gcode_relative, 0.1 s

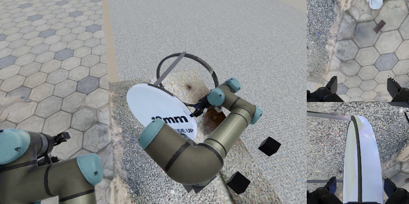R 276 -404 522, 34 34 -88, -51 85 13, 85. L 372 318 727, 48 2 -88, 0 100 2, 88. Camera -69 118 1321, 53 -34 -77, -54 -84 0

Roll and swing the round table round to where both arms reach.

T1 G91 G1 X11.8 Y7.2 Z10.0 A-1.4 B0.5 C-0.9 S84.6
